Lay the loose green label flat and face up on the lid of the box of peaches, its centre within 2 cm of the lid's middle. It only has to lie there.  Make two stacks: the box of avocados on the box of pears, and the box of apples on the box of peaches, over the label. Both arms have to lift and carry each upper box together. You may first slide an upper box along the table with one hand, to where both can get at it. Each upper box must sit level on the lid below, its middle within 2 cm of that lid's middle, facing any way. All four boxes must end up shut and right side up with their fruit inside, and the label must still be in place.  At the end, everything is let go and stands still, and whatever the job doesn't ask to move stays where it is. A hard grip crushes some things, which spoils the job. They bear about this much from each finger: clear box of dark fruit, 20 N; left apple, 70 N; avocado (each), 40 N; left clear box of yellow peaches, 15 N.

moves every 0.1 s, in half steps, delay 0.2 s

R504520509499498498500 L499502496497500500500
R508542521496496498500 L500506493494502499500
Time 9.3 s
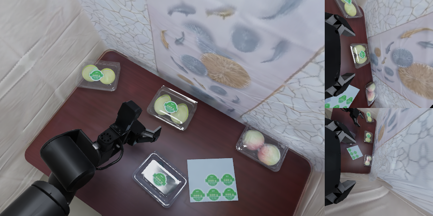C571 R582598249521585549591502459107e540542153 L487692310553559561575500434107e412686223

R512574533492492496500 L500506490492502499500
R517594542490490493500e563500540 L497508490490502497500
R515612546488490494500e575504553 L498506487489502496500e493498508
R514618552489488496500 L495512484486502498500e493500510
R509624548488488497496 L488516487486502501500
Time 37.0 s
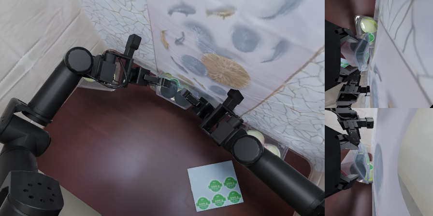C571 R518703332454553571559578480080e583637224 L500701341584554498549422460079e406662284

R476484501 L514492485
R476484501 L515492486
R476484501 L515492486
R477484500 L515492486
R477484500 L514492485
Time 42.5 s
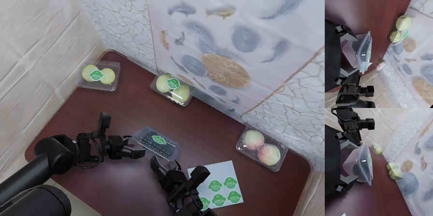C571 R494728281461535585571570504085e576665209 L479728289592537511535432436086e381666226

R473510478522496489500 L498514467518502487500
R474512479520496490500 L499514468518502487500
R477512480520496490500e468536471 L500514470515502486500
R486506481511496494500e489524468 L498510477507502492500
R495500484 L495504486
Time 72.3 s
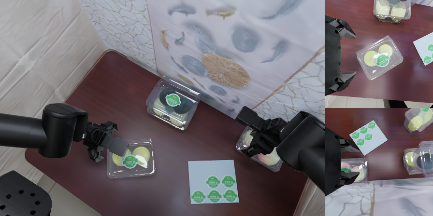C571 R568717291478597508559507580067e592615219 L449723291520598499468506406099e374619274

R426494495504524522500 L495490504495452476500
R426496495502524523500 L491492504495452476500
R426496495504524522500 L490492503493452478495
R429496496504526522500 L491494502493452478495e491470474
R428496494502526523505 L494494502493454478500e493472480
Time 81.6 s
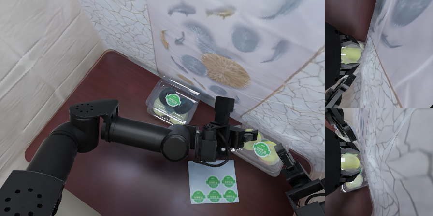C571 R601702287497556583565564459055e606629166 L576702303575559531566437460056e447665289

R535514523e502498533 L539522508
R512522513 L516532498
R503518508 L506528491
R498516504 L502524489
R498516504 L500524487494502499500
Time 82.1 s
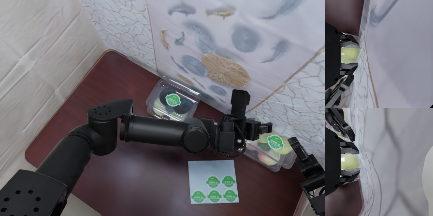C571 R608707290498555584565564460055e606629171 L583706307575558531566437460056e456665287

R498506504 L500516487
R498500504 L500508487
R498496504 L500506487
R498496504 L500506487
R498496504 L502506489
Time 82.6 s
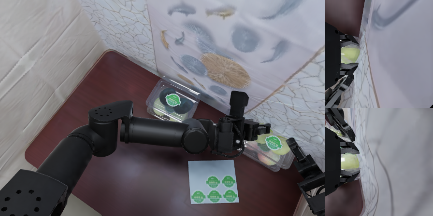C571 R608709290498555583565564460055e606630172 L583708307575558531566436460056e456665287

R498496504 L502504489
R498496504 L502504489
R498496504 L502504489
R498496504 L502504489
R498496504 L502502489
R498496504 L502502489
R498496504 L502504489
R498496504 L502504489
R498496504 L503502490
R498496504 L503502490
R498496504 L502502489
R498496504502500499530 L502502489497502500530
R498496504502500499530 L502502489497502500530
R504498502500502500520 L498506497498500501520
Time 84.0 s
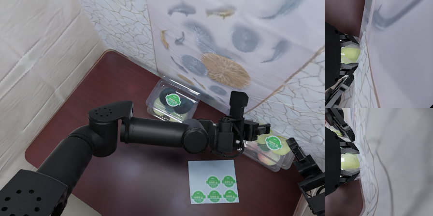C571 R607708291497555584565564460065e606630172 L583708305576558530565436460065e456665286

R513500498500504500505 L493510508500498503505
R510500497 L493508508
R506500498 L495504504
R504500499 L497504502
R511486494 L489486506
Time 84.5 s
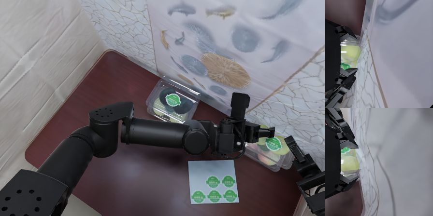C571 R607708291497554584565565460085e606630172 L583708305576559529565436460085e456665287

R519472488 L481472512
R518448477 L472448506
R510436467 L466434495
R495436461 L469434476
R480442457 L474442462
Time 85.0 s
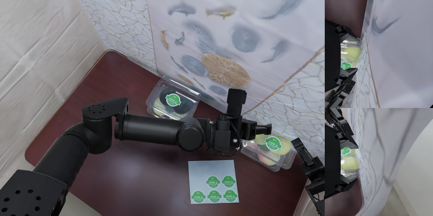C571 R610699286498555584565565460085e606626166 L578700305575559529566436460085e451664289

R476458465 L481458462
R482470476 L487472472e488510494
R489484488 L492486489e494510492
R495494496 L498496494
hold
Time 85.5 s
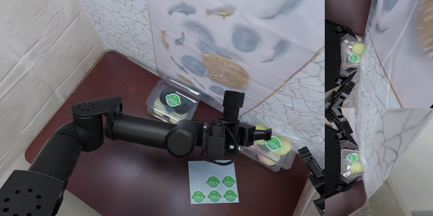C571 R607690278498554584565565460085e605622155 L573690298575559529565436460085e446664290

hold
hold
hold
hold
hold
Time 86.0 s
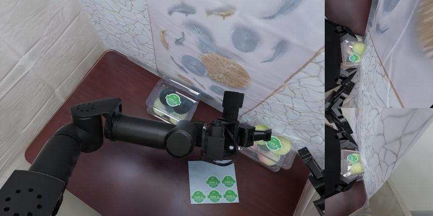C571 R606690278498554584565565460085e605622155 L573690298575559529566436460085e446665289

hold
hold
hold
hold
hold
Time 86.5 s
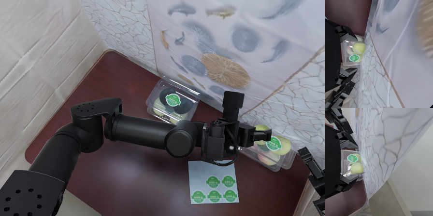C571 R606690278498554584565565460085e605622155 L573690298575559529565436460085e446665289

hold
hold
hold
hold
hold
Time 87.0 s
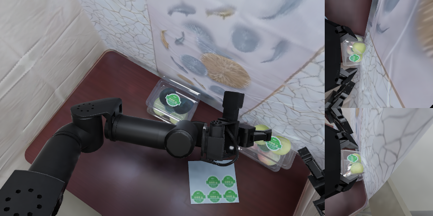C571 R606690278498554584565565460085e605622155 L573690298575559529565436460085e446665289

done
